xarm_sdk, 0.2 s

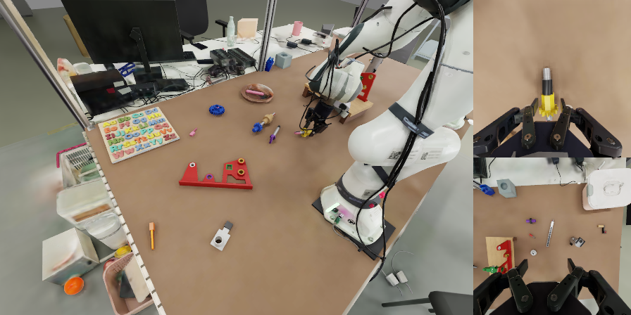R 557 -487 485, 0 -4 -100, -4 -100 4, 88. L 327 304 32, 7 15 -99, -92 38 -1, 55. Camera 4 1086 669, 47 -45 -76, -62 -78 7
right.set_servo_cartesian([556.7, -487.0, 484.6, 177.8, 0.2, -2.5])
right.set_gripper_position(850)
left.set_servo_cartesian([326.9, 304.2, 32.1, -179.5, 9.4, -112.5])
left.set_gripper_position(529)

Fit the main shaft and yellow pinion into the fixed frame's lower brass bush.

left.set_servo_cartesian([329.4, 302.1, 18.8, -179.5, 9.6, -110.6])
left.set_gripper_position(534)
